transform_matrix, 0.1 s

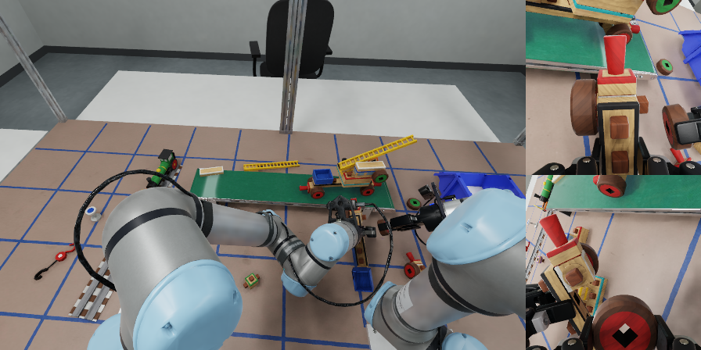R 367 -306 154, 7 79 -61, 35 -59 -73, 52. L 350 -215 162, 55 -48 -68, -21 -87 45, 32. Camera -110 57 897, 67 3 -74, 6 -100 1
right matrix: 0.934 0.349 0.075 0.367 0.159 -0.593 0.790 -0.306 0.320 -0.726 -0.609 0.154; gripper: 0.052
left matrix: 0.811 -0.207 0.547 0.350 0.102 -0.870 -0.482 -0.215 0.576 0.447 -0.685 0.162; gripper: 0.032

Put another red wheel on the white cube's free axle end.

right matrix: 0.982 0.095 0.165 0.363 -0.100 -0.482 0.871 -0.269 0.163 -0.871 -0.463 0.190; gripper: 0.011
left matrix: 0.811 -0.207 0.547 0.349 0.103 -0.871 -0.481 -0.215 0.576 0.446 -0.685 0.162; gripper: 0.000
